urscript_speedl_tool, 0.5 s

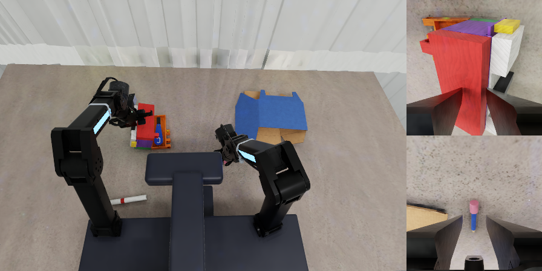R 104 902 396, -3 97 25, -99 1 -16, 34. L -255 820 516, 17 95 26, -98 19 -8, 29. Camera 945, 1 87 49, 100 -1 0

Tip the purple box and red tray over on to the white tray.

speedl(in_tool([0.000, 0.000, 0.000, 0.00, 0.00, 0.00]), a=5) # right
rq_move(151) # right
speedl(in_tool([0.003, -0.074, 0.008, -0.66, 0.01, 0.19]), a=5) # left
rq_move(169) # left
